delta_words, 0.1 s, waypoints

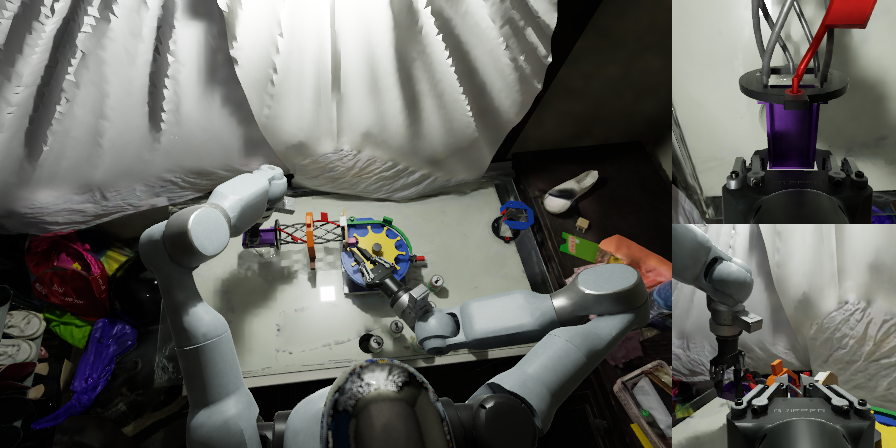R 45 959 427, -60 15 78, 80 16 58, 15. L -271 1101 525, -33 94 -2, 6 0 -100, 54. Camera 1230, 0 89 46, 100 0 0

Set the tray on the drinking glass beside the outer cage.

R right 0 tipaway 0 close 1 L right 5 down 1 near 1 tipaway 0 close 41
